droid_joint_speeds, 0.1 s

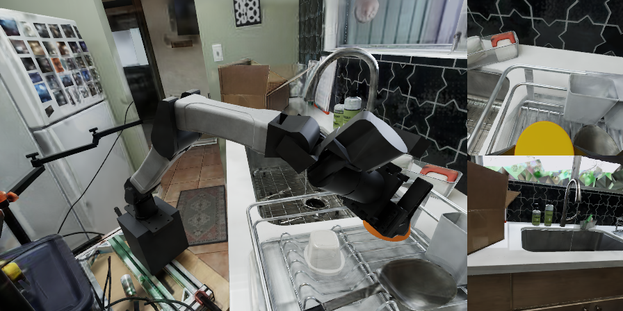R joints -78 139 129 -33 -37 -28, 210 -576 366, 71 -45 -55, -54 -84 -1, 66. Camera -195 -624 687, 62 65 -43, 67 -73 -13

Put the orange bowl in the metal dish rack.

[0.02, 0.23, 0.17, -0.10, 0.00, -0.12, 0.20]
